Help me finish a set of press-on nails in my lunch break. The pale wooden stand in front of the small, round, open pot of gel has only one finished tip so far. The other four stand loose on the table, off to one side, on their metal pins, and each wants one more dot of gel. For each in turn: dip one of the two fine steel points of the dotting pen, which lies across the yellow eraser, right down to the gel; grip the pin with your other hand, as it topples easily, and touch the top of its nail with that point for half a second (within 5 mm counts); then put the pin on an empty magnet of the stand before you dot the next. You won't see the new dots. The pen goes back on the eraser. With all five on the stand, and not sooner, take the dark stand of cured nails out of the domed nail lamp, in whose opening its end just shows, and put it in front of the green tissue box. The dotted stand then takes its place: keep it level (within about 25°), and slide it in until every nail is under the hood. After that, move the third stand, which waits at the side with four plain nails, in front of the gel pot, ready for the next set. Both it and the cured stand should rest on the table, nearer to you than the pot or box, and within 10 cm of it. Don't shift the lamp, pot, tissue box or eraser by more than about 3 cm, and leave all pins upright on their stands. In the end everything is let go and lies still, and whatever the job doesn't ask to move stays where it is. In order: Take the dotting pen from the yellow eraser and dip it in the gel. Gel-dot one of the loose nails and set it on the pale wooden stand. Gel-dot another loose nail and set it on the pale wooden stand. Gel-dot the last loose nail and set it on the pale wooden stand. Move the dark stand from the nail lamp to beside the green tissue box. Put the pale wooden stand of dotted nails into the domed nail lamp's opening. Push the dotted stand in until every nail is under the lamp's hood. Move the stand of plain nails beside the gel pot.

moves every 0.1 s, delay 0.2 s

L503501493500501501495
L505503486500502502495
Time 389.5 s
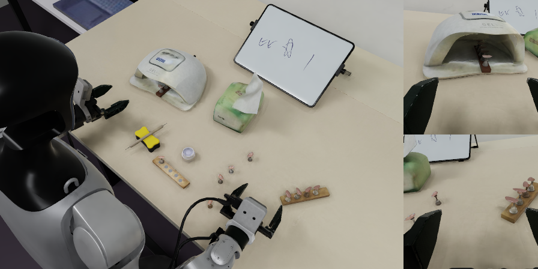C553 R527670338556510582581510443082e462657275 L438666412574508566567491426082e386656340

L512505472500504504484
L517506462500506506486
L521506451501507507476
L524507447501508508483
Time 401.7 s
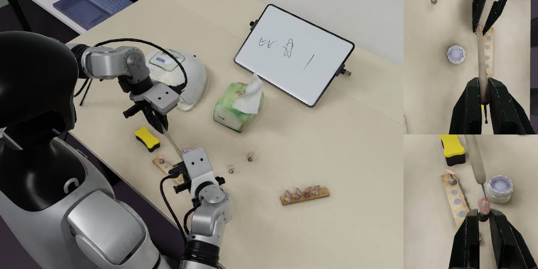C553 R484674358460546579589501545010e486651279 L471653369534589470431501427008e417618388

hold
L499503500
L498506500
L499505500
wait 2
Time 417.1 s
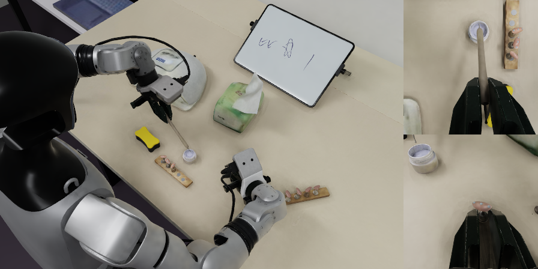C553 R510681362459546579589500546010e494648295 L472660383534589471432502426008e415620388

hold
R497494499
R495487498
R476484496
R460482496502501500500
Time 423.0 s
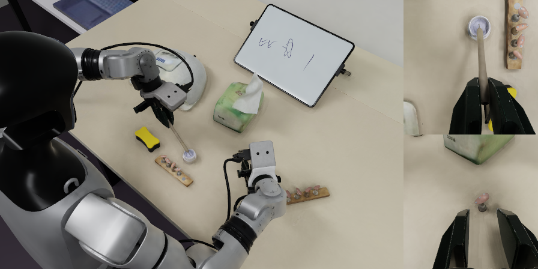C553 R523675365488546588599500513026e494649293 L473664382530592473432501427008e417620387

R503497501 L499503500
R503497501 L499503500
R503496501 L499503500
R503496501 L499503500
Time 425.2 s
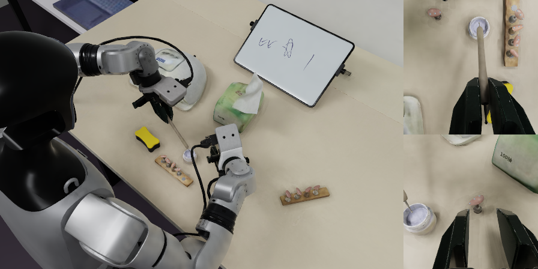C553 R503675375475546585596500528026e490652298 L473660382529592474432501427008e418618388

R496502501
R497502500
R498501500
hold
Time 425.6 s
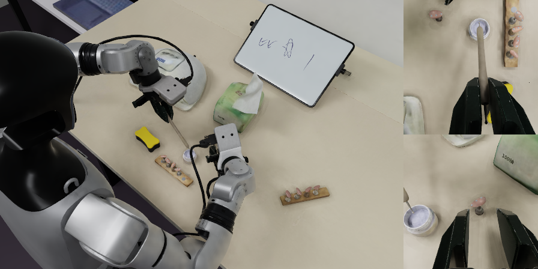C553 R502675375474546585596500529026e490652298 L473659383530592474432501427008e417618388

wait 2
R499504503
R498508506
R497513510
R497514512
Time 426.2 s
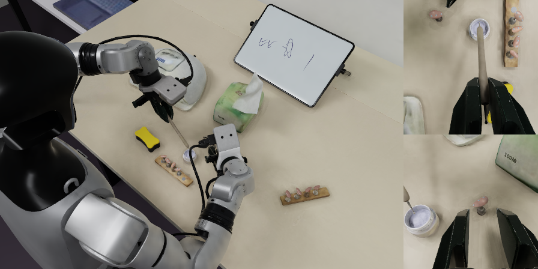C553 R502676376474546585596501529026e490652298 L473659382530592474432502427008e417618388

R497513511
R498512509
R499507506
R500503503
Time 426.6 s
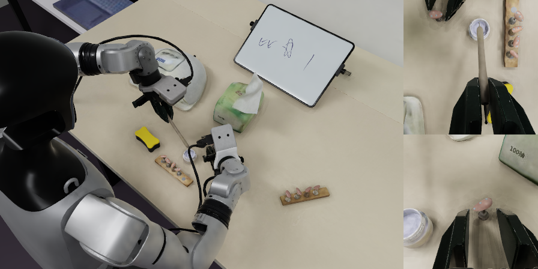C553 R500681379474546585596501529026e489653301 L473659382530592474432502427008e417618388

R500500502500499499489
R500499502500499499489
R500499502500499500484
R499499501500500500490
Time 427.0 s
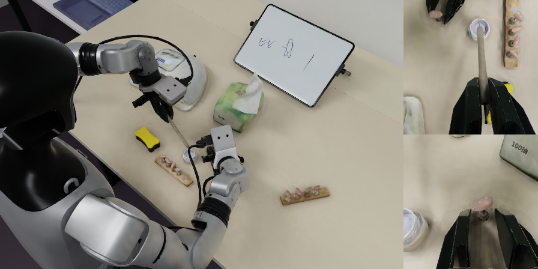C553 R500682380474546585596500529020e488653302 L473659382530592474432502427008e417618388

hold
hold
hold
hold
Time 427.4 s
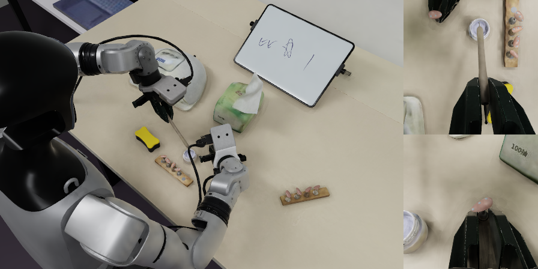C553 R500682381474546585596500529010e488653303 L473659382530592474432502427008e417618388

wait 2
R500494499
R500489498
R501487484
R502488469500499500500
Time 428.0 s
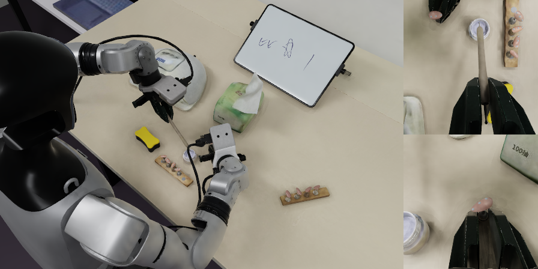C553 R500681381474546585596500529010e488653302 L473659382530592474432502427008e417618388

R491487458
R479484455
R470484464502498500500 L500495493
R468483474503498499500 L500490486
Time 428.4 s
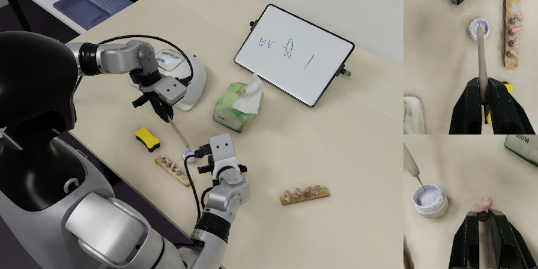C553 R498679369474548583596501530010e487653292 L473659382530592474432502427008e418618388

R474487486 L499483475
R480492490 L499479468
R490496496 L499488472
R495500498 L499500481
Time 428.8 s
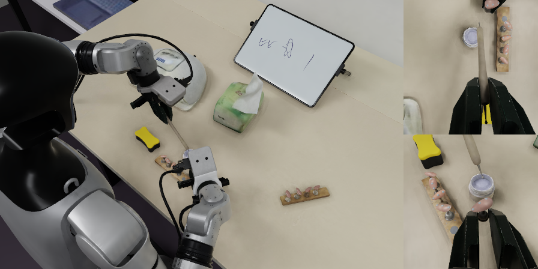C553 R488675360472547584595500532010e482654281 L473655377530592474432502427008e418616388

R498501499 L499505492
R499502498 L499504496
R499502498 L499502499
R499502498 L499502499
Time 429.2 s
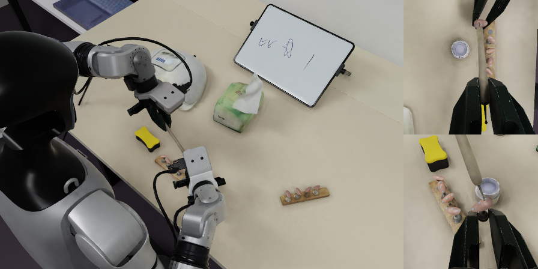C553 R486674360472546584595499532010e481654280 L473653371530592474432502427008e420616387

L500502499
L500502499
L500502499
hold
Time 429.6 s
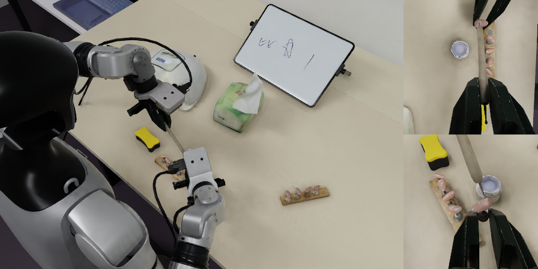C553 R486674359472547584595499531010e481654280 L473653371530592474432502427008e420616387

hold
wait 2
L499502499
L499504498
L499503498
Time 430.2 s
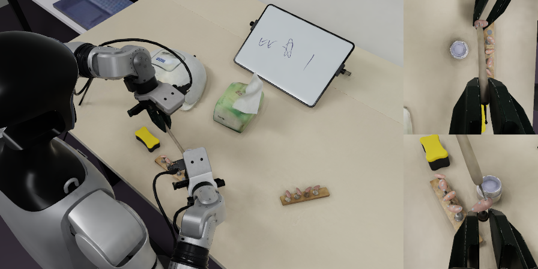C553 R486674359472546584595500531010e481654280 L473653371530592474432501427008e420616387

hold
hold
hold
hold
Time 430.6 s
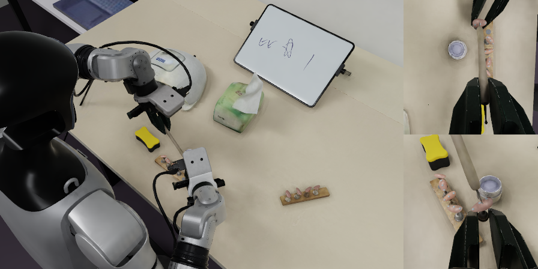C553 R486674359472546584595500531010e481654280 L472654370530592474432501427008e420617387

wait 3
L498496502499500498493
L495491504498499497493
R496501496 L490498506492494490493
R492502491 L487506505487490483493
R490507491 L486511506487484477493
R492512494 L490507505490482474493
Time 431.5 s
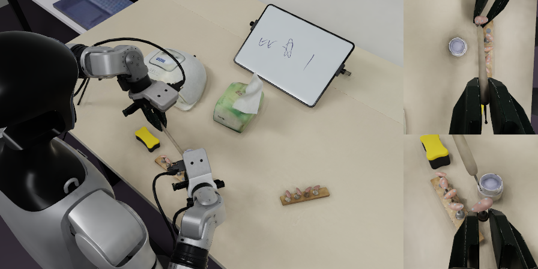C553 R485675358472547584595501531010e480654279 L469655372537588470437500423008e414620387

R495513497 L491505507494479475493
R498511499 L491505509496476476493
R499506500 L491504511498474477493
R500504500 L490505510499473478493
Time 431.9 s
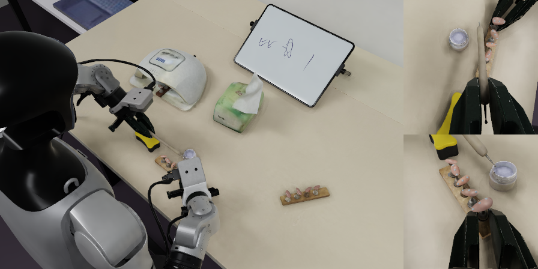C553 R483679356472546584595501531010e477654276 L463663374564571471459500409008e395636379

R499502500500499500511 L490505511501473480493
R499501500499499500511 L490506511502472482493
R500496497499500500508 L489506510503471485493
R502492493 L489507509503470487493
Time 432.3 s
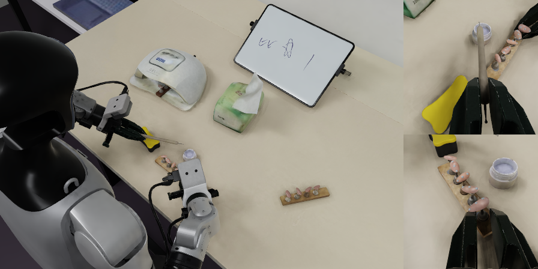C553 R483680356472546584595500531016e477654275 L458668377584554495494500400008e381647362

R503488490 L490507507503470490493
R503487490 L491508504503470492493
R502491493 L493513500503475494493
R501495497 L495516497502481495493
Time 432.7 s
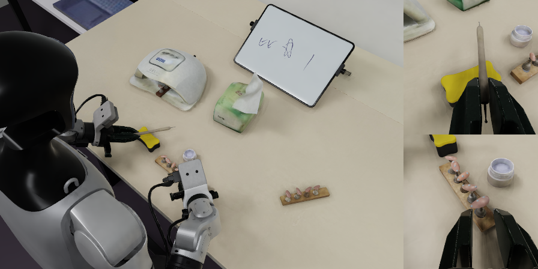C553 R484677353473547584595500531020e477653274 L452672382585542531534501406008e378651343

R500499499 L499516495501491497493
L502514492
L504508491
L505503490
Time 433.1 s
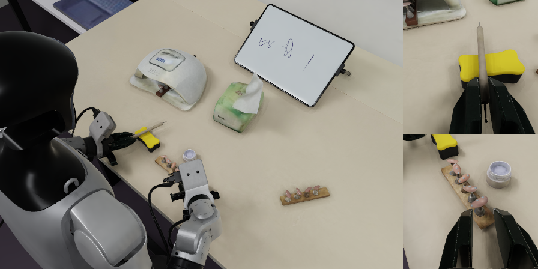C553 R484676352473546584595500531020e477653273 L450678384577537552555503416008e380652333

L505500490
L505500490
L504500490
L504500490
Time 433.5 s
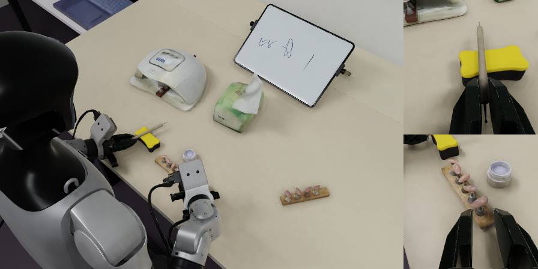C553 R484675352473546584595500531020e477653273 L450679384577537552555503417008e380652333

L504499492
L503499495
L501499497
hold
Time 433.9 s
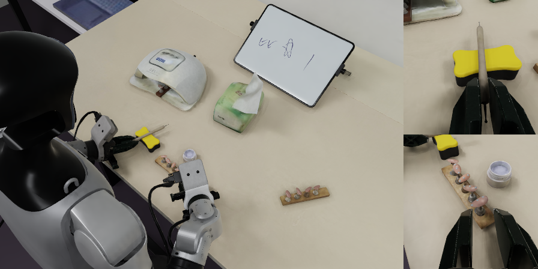C553 R484676352473547584595500531020e477653273 L451679382578537551554502416008e380652332

hold
hold
hold
R502496494 L500500500500500500514
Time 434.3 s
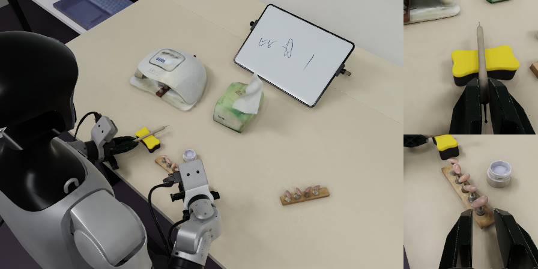C553 R484676352473547584595500531020e478652273 L451679382578536550554501416008e380652332

R505492489 L500500500500500500506
R515486488492505498500 L500500500500500500516
R524481491484511496500 L500500500500500500510
R531481492477518496500 L499492499500500500507
R535485490474523497500 L499484499
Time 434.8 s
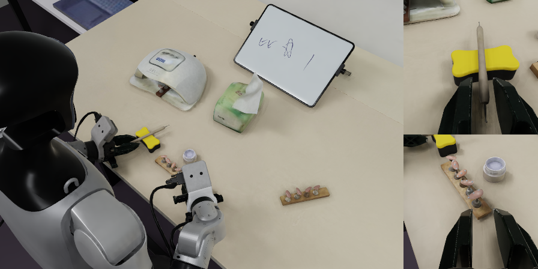C553 R487672349475551582596500529020e480650273 L451679382578536550554501416021e380652332

R537493487477529500506 L500474508499497501500
R539499485481533502506 L500468518498495502500
R532500486488534505505 L505478539496490504505
R534494491495538505500 L507492555494486506505
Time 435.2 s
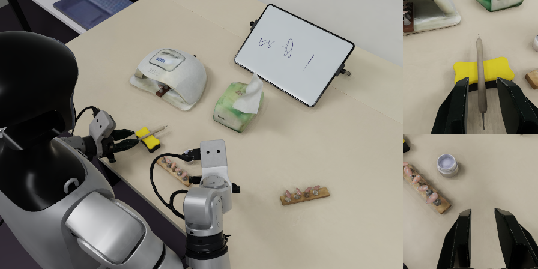C553 R500666348500571570600497503024e494646284 L451672383578536551554502416025e381653334

R538494493500541504500e512476488 L508509566493483508505
R538498494502540503500e506485490 L505521567491483510500
R535503497505537500505 L503529562492485508500
R536504497507537497505 L503530556493487506500
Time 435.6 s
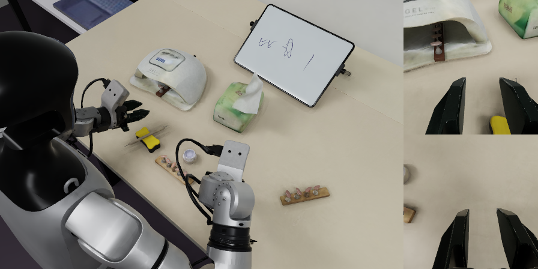C553 R512666344527576559593497462027e498640282 L456667402568540561566502425031e394658348

R538505496508536492505 L501527543495489505500
R541505494508536488500 L501518531497492503500
R539507493510534484500 L500510517498496501500
R538508492510533481500 L499502509
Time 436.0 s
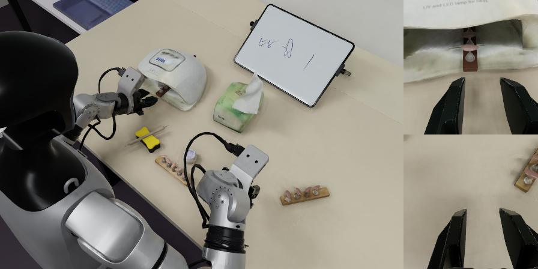C553 R521669343551571548570499428032e495644283 L458676418557550566575502434032e404658358

R537507493510531479500 L501497505
R535505494510529478500 L501495505
R527504494507522482500 L501495504
R520501496505516485500 L501495504
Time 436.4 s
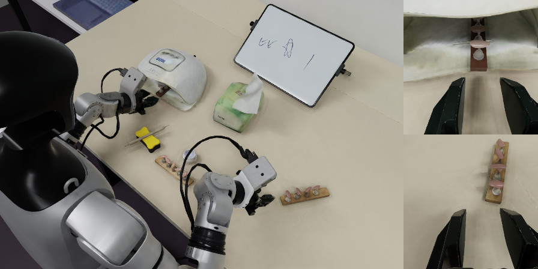C553 R532674341577555531538499407033e488652286 L458678420555552566577501436032e405657359

R512498498503508491500 L500496503
R507496501502504494500 L500498502
R504494502501501496500
R502495502
